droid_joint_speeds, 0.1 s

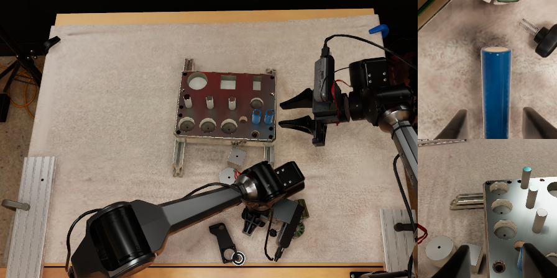R joints 7 88 -64 47 -60 -70, 338 -105 201, 10 88 -46, 99 -11 0, 35. L joints -62 112 -74 57 0 48, 175 -52 25, 1 -1 -100, -90 43 -1, 35. Camera -22 7 992, 36 6 -93, 1 -100 -6

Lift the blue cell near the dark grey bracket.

[0.00, 0.00, 0.00, 0.00, 0.00, 0.00, 0.64, -0.01, 0.02, 0.04, -0.06, 0.00, -0.01, 0.64]
